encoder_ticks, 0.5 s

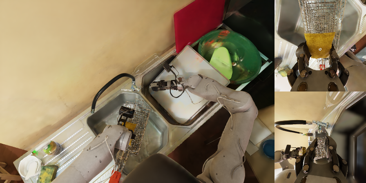R joints 9 -21 -45 -69 81 -40 37, 511 -377 228, 67 69 -27, 0 -36 -93, 24. L joints -35 -84 27 -95 -35 18 -44, 378 -90 287, 17 -27 -95, -83 -55 1, 63. Camera 169 12 1305, 31 -25 -91, -63 -78 0
2155,1812,1535,1262,2968,1595,2466,24,1649,1088,2355,963,1645,2253,1545,63

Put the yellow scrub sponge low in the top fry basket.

2155,1812,1535,1262,2968,1595,2466,24,1755,1004,2368,1063,1690,2269,1553,23
